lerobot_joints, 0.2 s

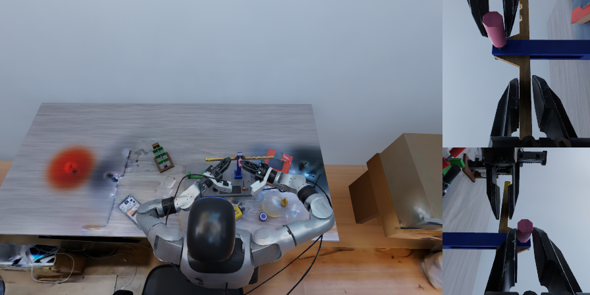R joints -64 -80 77 1 -20 -39 -34, 307 -83 216, 43 90 -1, 0 1 100, 15. L joints -48 47 -63 -30 37 33 -4, 333 -31 187, 74 -68 0, 0 0 -100, 13. Camera -99 -28 1049, 50 3 -87, 2 -100 -2
{"right_j1.pos": -63.8, "right_j2.pos": -80.4, "right_j3.pos": 76.8, "right_j4.pos": 1.2, "right_j5.pos": -20.4, "right_j6.pos": -38.6, "right_j7.pos": -33.7, "right_grip.pos": 18, "left_j1.pos": -48.1, "left_j2.pos": 47.1, "left_j3.pos": -62.8, "left_j4.pos": -29.6, "left_j5.pos": 37.4, "left_j6.pos": 32.9, "left_j7.pos": -4.1, "left_grip.pos": 15}

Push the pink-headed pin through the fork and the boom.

{"right_j1.pos": -64.8, "right_j2.pos": -78.6, "right_j3.pos": 76.8, "right_j4.pos": 4.3, "right_j5.pos": -19.8, "right_j6.pos": -39.9, "right_j7.pos": -33.1, "right_grip.pos": 0, "left_j1.pos": -48.1, "left_j2.pos": 47.1, "left_j3.pos": -62.8, "left_j4.pos": -29.6, "left_j5.pos": 37.4, "left_j6.pos": 32.9, "left_j7.pos": -4.1, "left_grip.pos": 0}
